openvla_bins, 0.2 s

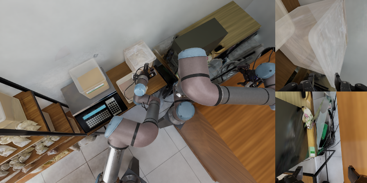R 655 -96 960, -27 -3 96, 41 90 14, 88. L 79 -206 1178, 22 -66 72, 4 -73 -68, 44. Camera 1268, 0 -29 -96

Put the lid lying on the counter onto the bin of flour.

128 128 128 128 128 128 255 130 128 128 127 126 129 127
